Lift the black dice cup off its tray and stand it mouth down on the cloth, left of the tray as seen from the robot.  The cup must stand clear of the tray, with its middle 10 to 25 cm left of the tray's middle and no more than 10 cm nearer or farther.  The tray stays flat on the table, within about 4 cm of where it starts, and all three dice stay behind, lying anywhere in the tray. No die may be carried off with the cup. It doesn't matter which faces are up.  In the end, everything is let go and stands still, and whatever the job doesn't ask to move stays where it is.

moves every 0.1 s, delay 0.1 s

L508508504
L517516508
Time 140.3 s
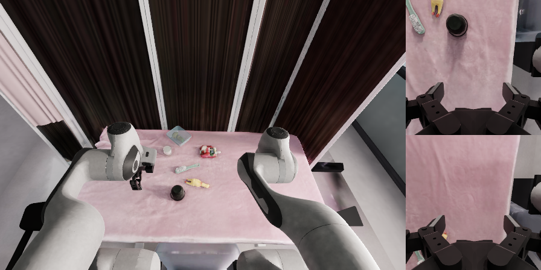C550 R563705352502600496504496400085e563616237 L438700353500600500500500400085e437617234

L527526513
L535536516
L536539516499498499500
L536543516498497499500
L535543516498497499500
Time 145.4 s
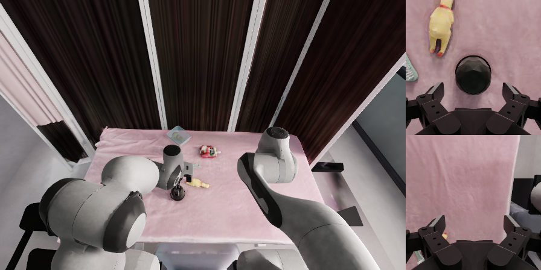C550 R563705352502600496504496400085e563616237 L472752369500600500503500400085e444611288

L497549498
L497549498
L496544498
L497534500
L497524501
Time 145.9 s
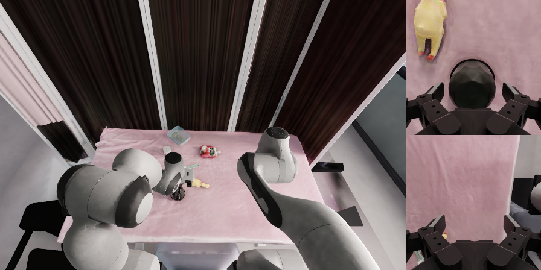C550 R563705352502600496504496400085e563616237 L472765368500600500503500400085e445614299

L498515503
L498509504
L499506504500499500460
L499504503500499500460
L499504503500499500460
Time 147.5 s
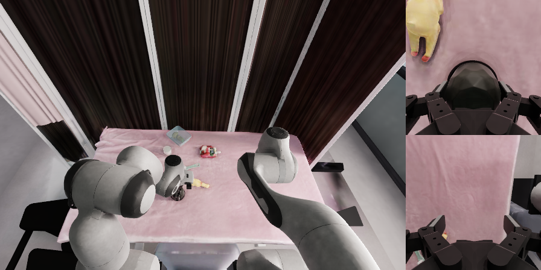C550 R563705352502600496504496400085e563616237 L471769368500600500503500400070e446616303

L497466496
L498457496
L498462495
L498472494
L498483493
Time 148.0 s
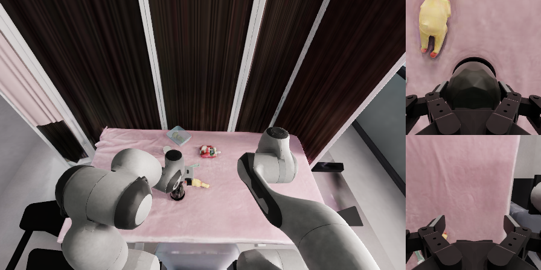C550 R563705352502600496504496400085e563616237 L471761369498600499505499400070e445614297

L498492491
L498497489498502498490
L498497489498502498490
L498497490498501499490
L498496491
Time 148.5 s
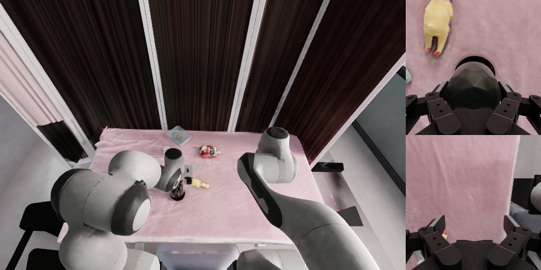C550 R563705352502600496504496400085e563616237 L471759369498600499505499400070e445613294

L498496492
L498496492
L498496492
L498496492
L498496492
L498495493
L498495494
L498495496
L498496498
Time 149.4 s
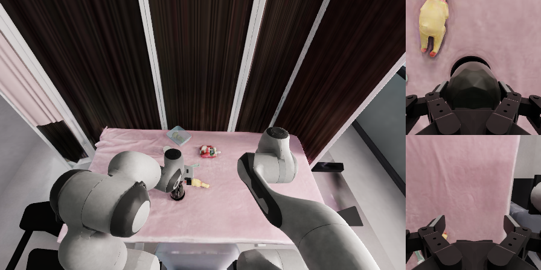C550 R563705352502600496504496400085e563616237 L471759368499600498505498400070e445612294

L498497498
L498498499
L498498499
L498498499
L498498499
L498498499
L498498499
L498498500
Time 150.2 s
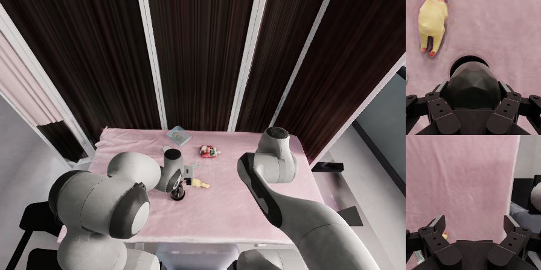C550 R563705352502600496504496400085e563616237 L471758367499600498504498400070e445612293

L499498500
hold
hold
hold
hold
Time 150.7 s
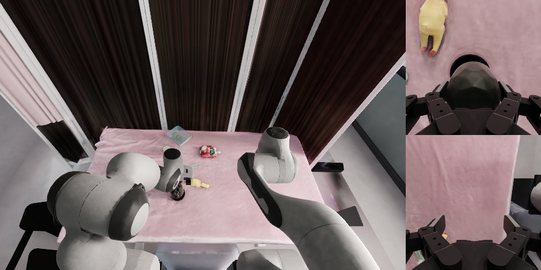C550 R563705352502600496504496400085e563616237 L470757367499600498504498400070e445612292

hold
L488501500
L477501500
L463501500
L453500501501500499490
L452499501
L451500501
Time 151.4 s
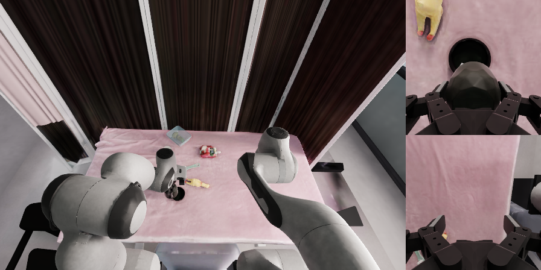C550 R563704352502600496504496400085e563616237 L461758367500600497504497400070e443612291

L452502501
L456503502503500500490
L458510503503500500490
L462515503503500500490
L466518503503500500490
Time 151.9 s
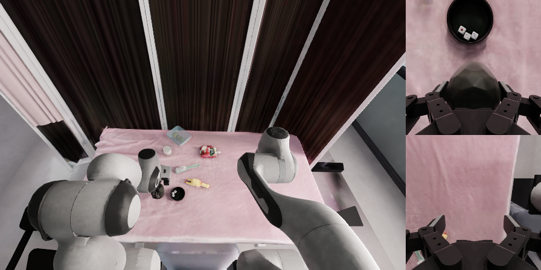C550 R563704352502600496504496400085e563616237 L443759366500600497504497400070e439611290

L473519504
L482524505
L489526506
L494527507
L495526507
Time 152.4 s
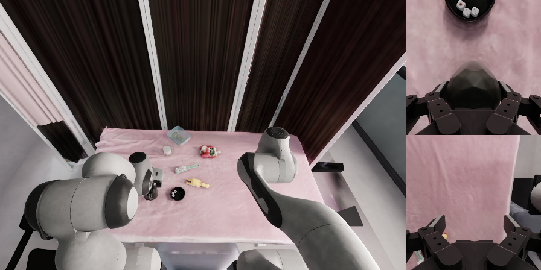C550 R563704352502600496504496400085e563616237 L435762365501600499505499400070e437612292

L495524507
L494520508
L495519508
L495519509
L495519509
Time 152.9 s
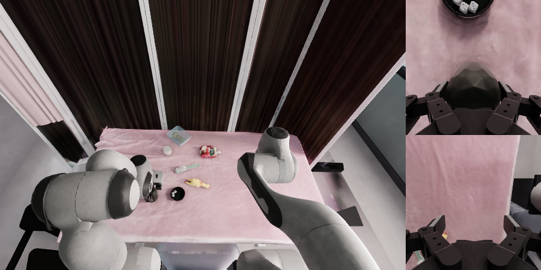C550 R563704352502600496504496400085e563616237 L435767365501600499505499400070e437613297

L496517509
L496515510
L496512510
L496511510
L496510511
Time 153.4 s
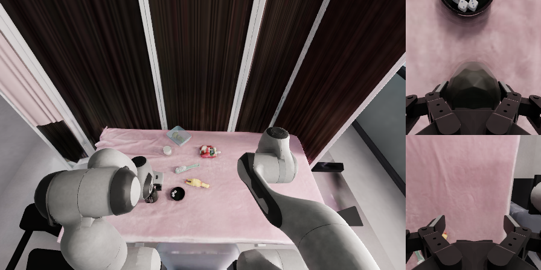C550 R563704352502600496504496400085e563616237 L435769365501600499505499400070e436614300

L496510510
L496510510
L496510510
L496510510
L496510510
L496510509
L498509506
L500507503
L501506501
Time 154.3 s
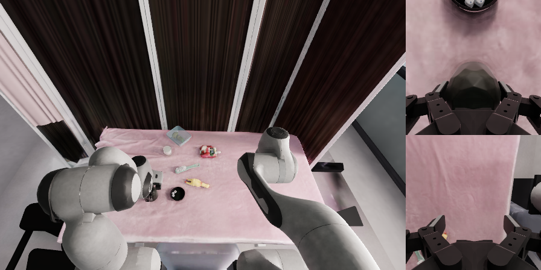C550 R563704352502600496504496400085e563616237 L433770367500600500505500400070e436615302

L501506500
L501506500
L501506500
L501506499
L501506499
L501506499
L501506499
L501506499
L501506499
L501506499500500500515
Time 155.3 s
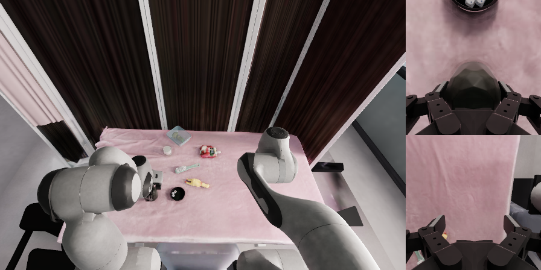C550 R563704352502600496504496400085e563616237 L433770367500600500504500400070e436615302

L501506499500500500515
L501506499500500500515
L501505499499500500511
L501503499
hold
